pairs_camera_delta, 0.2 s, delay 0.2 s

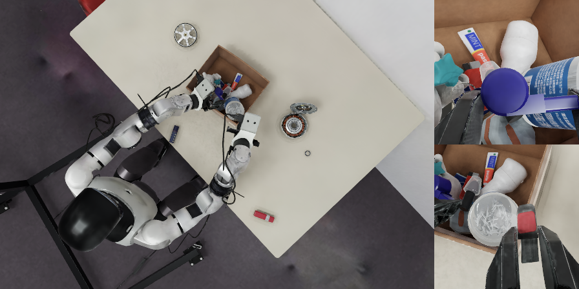R 91 -75 1008, 17 -72 67, 96 27 6, 15. L 8 -171 1091, 79 -26 56, 48 82 -29, 51. Camera 1186, 0 -5 -100

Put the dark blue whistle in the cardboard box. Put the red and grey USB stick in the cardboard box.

R: position x=+0 y=+0 z=+0 grip=-15 | L: position x=+1 y=+0 z=-2 rotation rx=+0.4 ry=+0.2 rz=-0.1 grip=+15
